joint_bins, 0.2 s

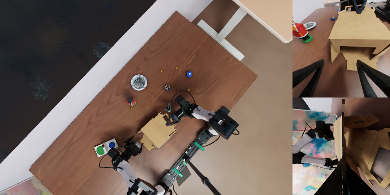R joints 2 95 27 8 -70 31, 254 -88 92, 15 94 -30, -3 -30 -95, 3. L joints 3 114 62 -41 60 99, 329 129 72, 4 -86 -50, -100 1 -9, 75. Camera 358 -5 1345, 10 -9 -99, -75 -66 -1

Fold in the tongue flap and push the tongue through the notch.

128 128 128 128 128 128 0 128 128 128 128 128 128 202
